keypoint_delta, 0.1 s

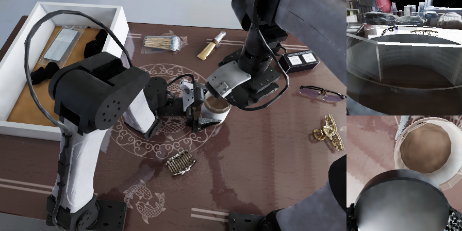R 150 417 251, 2 100 -5, -53 5 84, 77. L 103 519 258, 100 8 2, 2 -1 -100, 94. Camera 571, -4 91 41, 100 4 0

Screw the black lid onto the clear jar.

R492491493490503527507496492 L497502505490494475510494483
